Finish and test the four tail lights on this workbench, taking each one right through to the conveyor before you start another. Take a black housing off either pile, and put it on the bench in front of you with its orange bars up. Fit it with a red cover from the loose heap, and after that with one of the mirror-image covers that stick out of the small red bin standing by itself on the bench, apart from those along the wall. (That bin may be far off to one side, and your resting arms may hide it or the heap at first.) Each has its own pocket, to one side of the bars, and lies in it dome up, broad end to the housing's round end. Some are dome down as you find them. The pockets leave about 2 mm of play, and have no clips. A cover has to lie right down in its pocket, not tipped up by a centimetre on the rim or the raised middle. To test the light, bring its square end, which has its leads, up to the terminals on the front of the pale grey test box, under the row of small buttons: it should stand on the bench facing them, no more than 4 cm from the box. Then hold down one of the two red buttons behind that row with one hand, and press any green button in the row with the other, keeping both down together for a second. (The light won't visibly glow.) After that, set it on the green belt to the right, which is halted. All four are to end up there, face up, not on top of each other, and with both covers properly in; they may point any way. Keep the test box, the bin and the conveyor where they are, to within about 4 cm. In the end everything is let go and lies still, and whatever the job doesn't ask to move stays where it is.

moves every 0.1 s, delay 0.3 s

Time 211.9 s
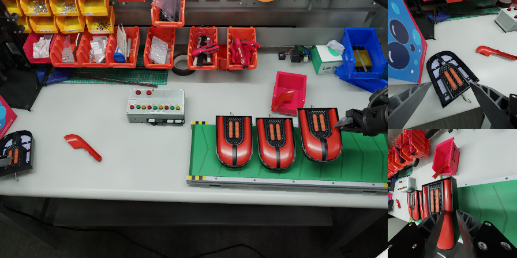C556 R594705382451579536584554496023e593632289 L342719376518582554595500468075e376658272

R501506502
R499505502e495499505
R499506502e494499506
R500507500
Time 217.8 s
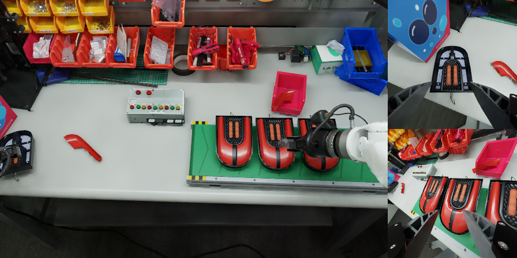C556 R554708374448570549585540534049e582611275 L346719374488587549597500525075e374652262

R462499497507495498500
R462500497506494498500
R462500498506494498500 Le505484502
R462502497507494498500 Le506481502
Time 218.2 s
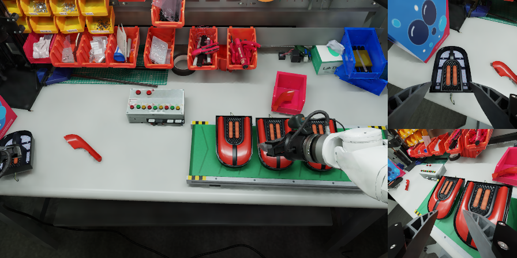C556 R540708373446566552583534544049e580609274 L346719374488586549597500524075e375649263

R462503496506495498500e498501506 L496499498
R462504496506495497500e498502508
R461503497507494498500
R462505496506494498500 Le507482503
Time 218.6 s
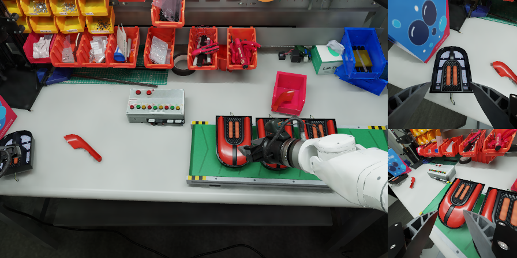C556 R526709372444563554581527553049e578608276 L346719375488586549597500524075e376645263

R463506496505494498500 Le508479504
R462506496506494498500 L497500497
R463506496506494498500 L500501499
R463508495506494497500
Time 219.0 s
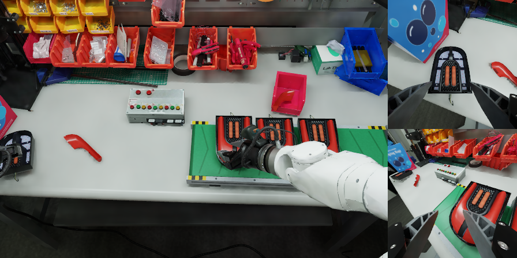C556 R511710371442560555577519561049e575609281 L346719375488586549597500524075e377643264

R464508497506495497500 Le508483505
R477505496503497499500e495505511 Le509482506
R480504496503497499500e498505509 L497499498
R480503499504497499500
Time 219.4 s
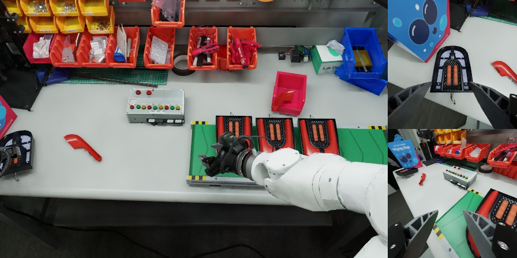C556 R497713371439556556573510568049e569609287 L346719375488586549597500525075e378640264

R477504497503497499500
R486503499502498499500 Le507487505
R489501500 Le508486506
R490500501502499499500 L498500499
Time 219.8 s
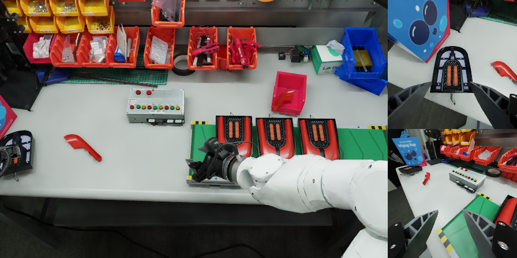C556 R488715369438555556569505572049e566611291 L346719374487587548597500525075e380637266

R489500501503499500500 L500501499
R491500501503499500500
R493501500
R492500501501499499500 Le507490505
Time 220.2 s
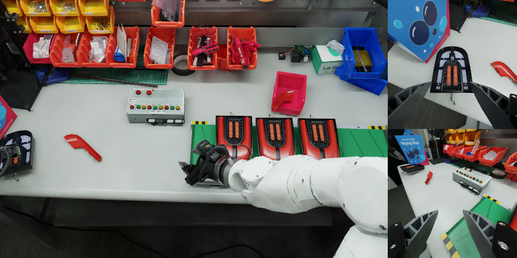C556 R484716369437554556568503574049e562612294 L346718374487586549597500525075e382634267

R492500501502499499500 Le507490506
R494499502 L498501499
R497499501e502502502 L500502500
R499498501e504502500
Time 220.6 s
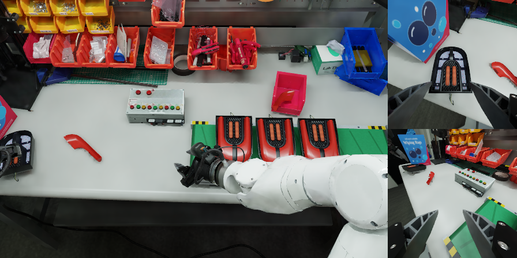C556 R481717368437554556566501575049e560612295 L346718375488586549597500525075e382633267

R500497502
R500498502
R501498502
R501498502
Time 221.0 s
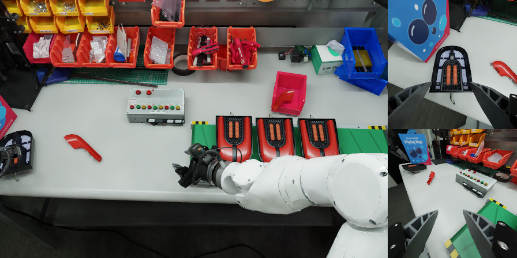C556 R479717368437554556566500575049e560613296 L346719374488587549597500525075e383632268

R500498501
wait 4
L499506504498500500500
L498512509495500499500
L499516511494500499500
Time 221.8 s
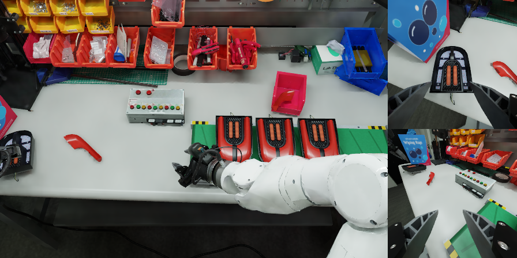C556 R479716369437553556566500575049e560613296 L346719374488586549597500525075e384632269

L498516512494500499500
L499517509496500499500
L497515507
L498514505e506504513
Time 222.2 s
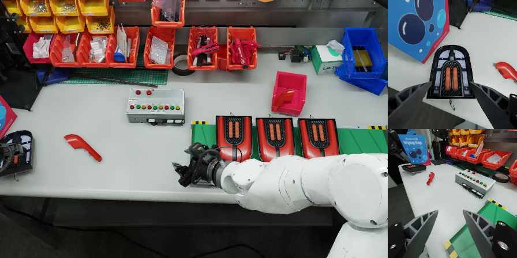C556 R480716369437553556566500575049e560613296 L345723378489589544597500525075e386633277

L500510505e506502512
L498509502
L498508501
L499507503
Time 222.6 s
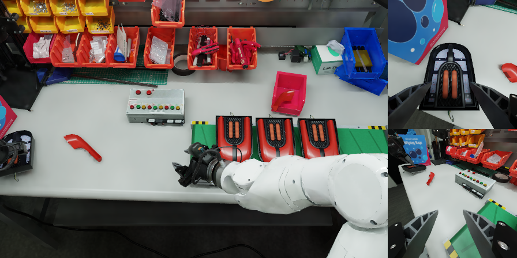C556 R479716369437553556566500575049e560613296 L345728381490590542597499525075e388636284

L500506504
L500506504
L501503503
L501501502
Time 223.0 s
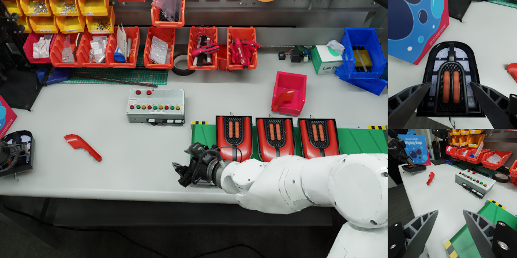C556 R479716369437553556566500575049e560613296 L344731382489590541597500525075e389637286

hold
hold
hold
hold
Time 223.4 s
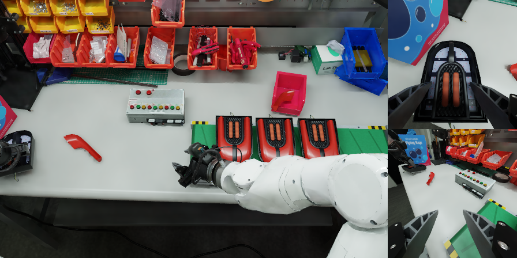C556 R479716369437553556566500575049e560613296 L344733382489590541597500525075e389638287

hold
L500500500500500500470
L500500500500500500470
L500500500500500500480
L500500500500500500486
L500500500500500500486
L500500500500500500486
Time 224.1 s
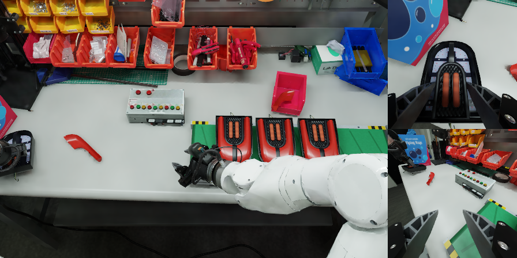C556 R479716369437553556566500575049e560613296 L344733383489590541597500525060e389638287

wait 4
L500491500
L501482500
L501470502501501501490
L503464504501502501490
L510467512502506501490
L515471519504509502490
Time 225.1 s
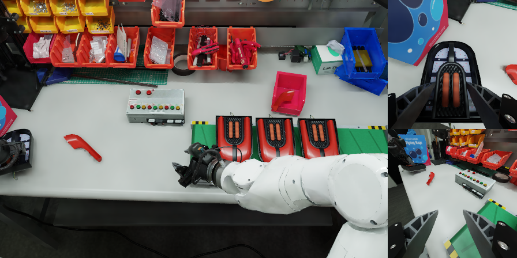C556 R479716369437553556566500575049e560613296 L345729382490591541597500525060e389637287

L521478523505510503490
L524482525506512503490
L528487525506513503490
L526489524505512503490
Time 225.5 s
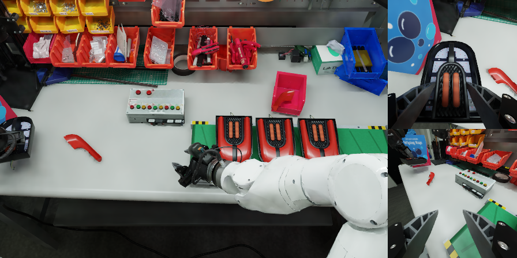C556 R479716369437553556566500575049e560613296 L349717387492589545599501516060e391633286

L529491523505513502490
L529492522505514503490
L531494518504514503490
L534495516503515502490
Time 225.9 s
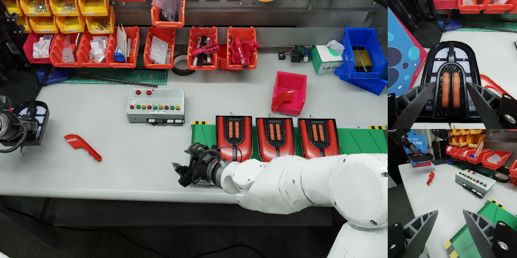C556 R479716369437553556566500575049e560613296 L360712397497585553600505498060e394631288

L535497513502515502490
L534497512502515502490
L536498510502515502490
L536499509502515502490
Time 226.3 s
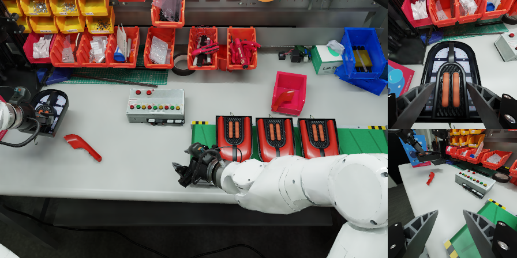C556 R479716369437553556566500575049e560613296 L373710405506582557597508478060e396630291

L537500507501516502490e502503505
L537501505501516502490e502504506
L537500503501516500490
L536503499500517501490
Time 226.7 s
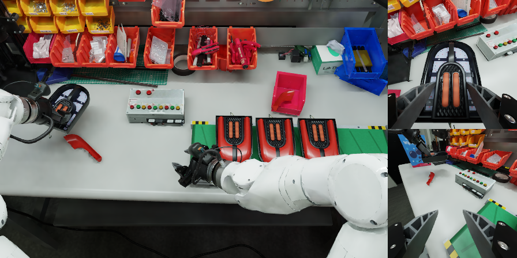C556 R479716369437553556566500575049e560613296 L387710409516581556589512457060e399630293

L535505496499517502490
L534505493499516502490
L534506491499516502490
L535507489498517502490
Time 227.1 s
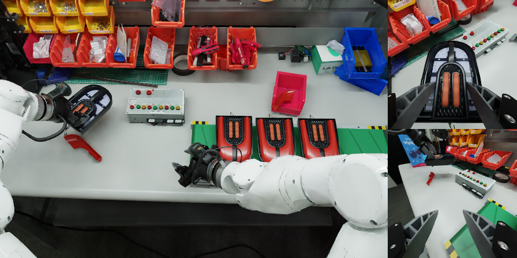C556 R479716369437553556566500575049e560613296 L402711409528581551576513437060e401631296

L535508488497517502490
L533508487497517502490e504505507
L530509484497518503490e503505506
L530508482497518502490
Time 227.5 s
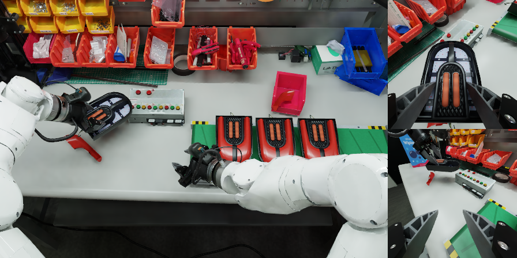C556 R479716369437553556566500575049e560613296 L416714405537583541559513420060e404631299

L526510479496518502490
L524511475495519503490
L521512474495519503490
L522511475495518503490
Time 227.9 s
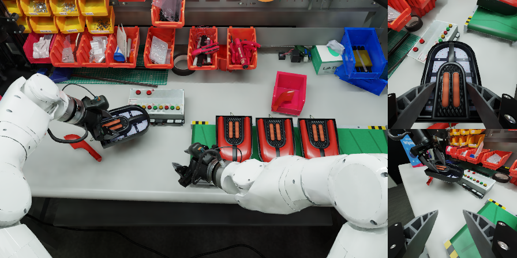C556 R479716369437553556566500575049e560613296 L429718397543587526535510407060e406632302

L512507485497510502490
L511507487497509501490
L511509485497511502490
L513510486497510502490
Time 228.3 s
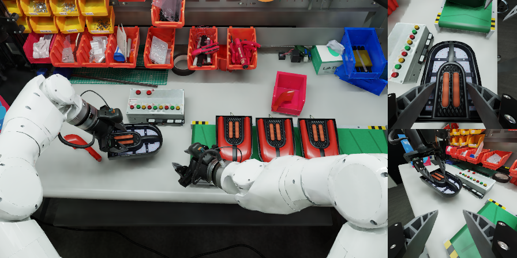C556 R479716369437553556566500575049e560613296 L437722387544590509511504401060e410633304

L508511491498506501490
L504512494499504501490
L502512496
L502509497500502500490
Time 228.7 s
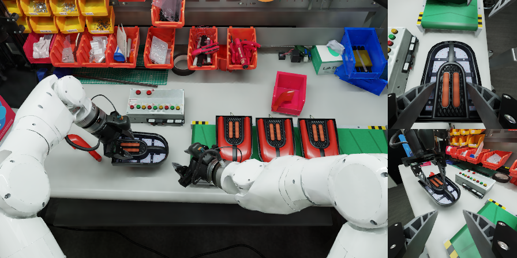C556 R479716369437553556566500575049e560613296 L442725382542591500498501400060e412634306

L501508497
L500506499
L500506500
L499507500
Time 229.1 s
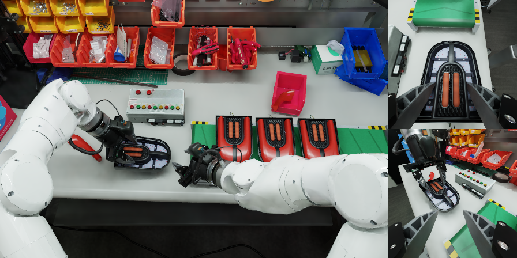C556 R479716369437553556566500575049e560613296 L443729381542591498495500400060e413635307

L499508500
L499505500
L499503499
L499501500
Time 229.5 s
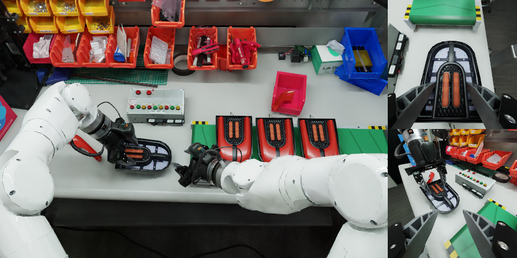C556 R479716369437553556566500575049e560613296 L443732381542591498494500400060e413636308

hold
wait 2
R494501503499496498527 L499500500500500501517
R488502505498491495527 L499500500500500500517
R481501510498487493515 L497491501500500500514
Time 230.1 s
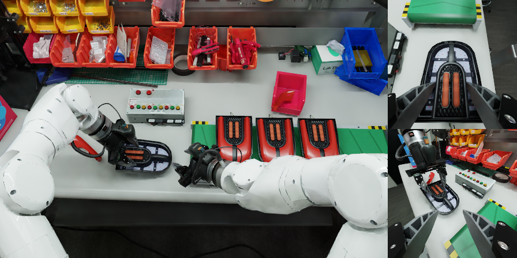C556 R479716369437553556566500575049e560613296 L443733380542591497494500400060e413636308

R477501512497485491500 L496483501
R475501514497484491500 L493472502501498498500
R474500514497484491500 L490467502501496497500
R475502514497484491500 L487473502502490492500
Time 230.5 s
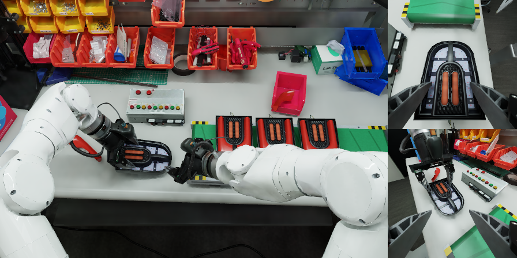C556 R474717370434560545555499583076e556613298 L442731380542591497494499400075e412636307

R474501514497483491500e476519520 L486483501503486489500
R475502514497484490500e474523521 L484491497502485488500
R473501515497484491500 L487491497502485487500
R474502513497485492500 L487492497502485487500
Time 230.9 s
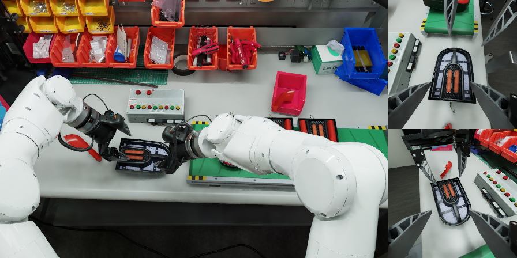C556 R464718374434571525533497594076e547617303 L438721381548587503503502400076e408632302

R479503512498488493500 L488493497502487489500
R485503509498491495500 L492494497502491492500
R493502506499496498500 L493494498501491492500e480508480
R498502504 L492494499501490492500e480510480
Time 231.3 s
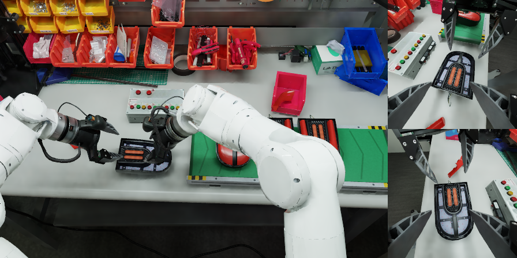C556 R455719378440580507511500599076e536626310 L433717381560578518524504403076e396633292

L493494499502491492500
L497495498501495495500
L496497498501495495500
L496496500501494495500
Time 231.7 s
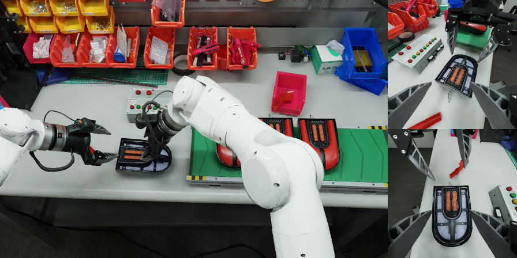C556 R452719379442582503506501600076e530632313 L429715380565570529538503407076e389636285

L494497498501493494500
L495496499501494494500
L497498498500496496500
hold
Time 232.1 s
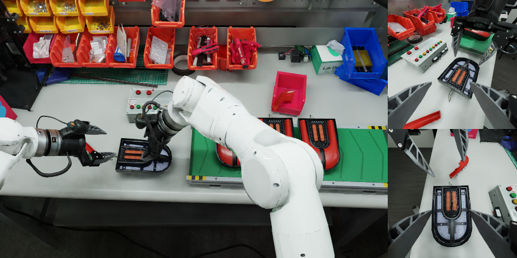C556 R452719380442582503506501600076e530632313 L427714380567565536545502411076e385637280

hold
hold
hold
R497511501
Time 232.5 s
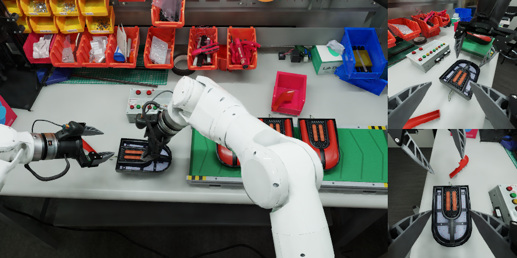C556 R452719380442582503506501600076e530632313 L426713380568562539549501413076e383639276

R495521503500499500500
R496520501
R494515501
R492511502
R492512500
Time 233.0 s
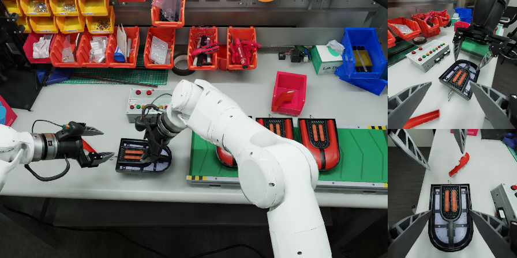C556 R451724380443582503505501600076e529635314 L426713380568562539549500413076e383639276

R494510500
R495507500e502509504
R495506501e503509504
R493504500
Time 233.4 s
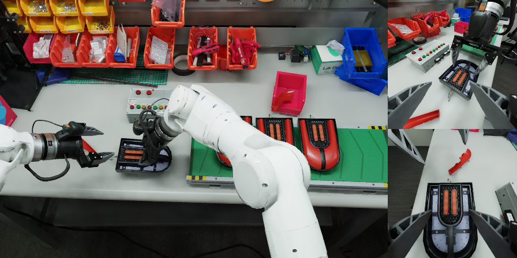C556 R449729380443582502505501600076e527639316 L426713380568562539549500413076e383639276

R494505501
R495505500
R497503500
hold
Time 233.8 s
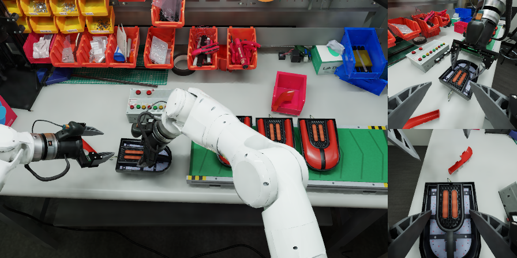C556 R447731381443582502505501600076e527642317 L426713380568562539549500413076e383639276

hold
hold
hold
hold
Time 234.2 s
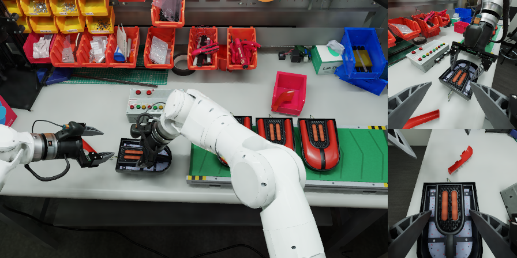C556 R446733381443582503505501600076e527643317 L426713380568562539549500413076e383639276

R499499499500499500469
R499499499500499500469
R499500500500500500474
R500500500500500500475
R500500500500500500475
hold
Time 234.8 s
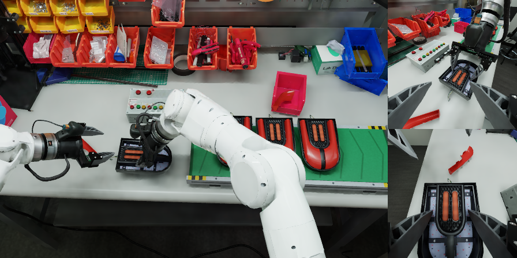C556 R446732381443582502505501600071e526643317 L426713380568562539549500413076e383639277

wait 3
R500492501500501500490 L498501501501504503484
R500484501500502500490 L495502501502508506484
R501484504501509500490 L492503503504512510490
R503489507501516500460 L491504503504514512500
R504494506500518500460 L490504504504515513500
R503496506500518500460e515489498 L490504504504515513500
